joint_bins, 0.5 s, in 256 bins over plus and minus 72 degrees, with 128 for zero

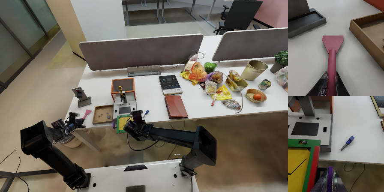R joints 61 88 59 -28 42 45, 279 -43 133, 77 2 -64, 3 -100 1, 6. L joints 31 110 43 26 43 32, 409 411 12, 81 -31 -51, -36 -93 0, 14. Camera -89 -68 831, 64 -3 -77, -9 -100 -3

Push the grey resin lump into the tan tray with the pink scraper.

128 128 128 128 128 128 0 128 128 128 130 128 127 0
